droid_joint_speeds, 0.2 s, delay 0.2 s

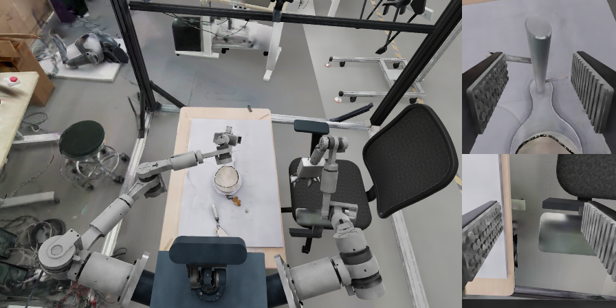R joints -60 82 116 -108 19 142 -1, 445 -388 207, -1 0 -100, 5 -100 0, 58. L joints 2 106 -32 -48 -35 77 -67, 651 -44 283, 63 -11 -77, -17 -98 -1, 47. Camera -141 -31 1326, 56 -2 -83, 1 -100 3

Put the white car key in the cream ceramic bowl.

[0.09, 0.35, -0.65, -0.23, 0.01, -0.07, 0.56, 0.56, 0.24, -0.44, -0.21, -1.03, -0.05, 0.60, -0.16, 0.40]
